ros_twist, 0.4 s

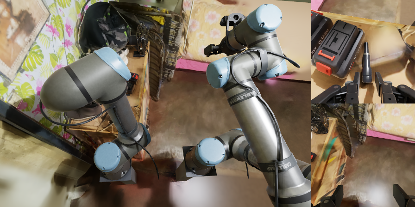R 375 -276 429, 48 2 -88, 3 -100 -1, 87. L 442 245 32, 3 -50 -87, -100 -7 0, 31. Camera -169 31 988, 48 -3 -87, -5 -100 1

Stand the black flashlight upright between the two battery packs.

right_twist: {linear: {x: 0.000, y: 0.000, z: 0.000}, angular: {x: 0.00, y: 0.00, z: 0.00}}
right_gripper: {position: 0.087}
left_twist: {linear: {x: 0.001, y: -0.007, z: -0.028}, angular: {x: 0.00, y: 0.00, z: 0.00}}
left_gripper: {position: 0.029}
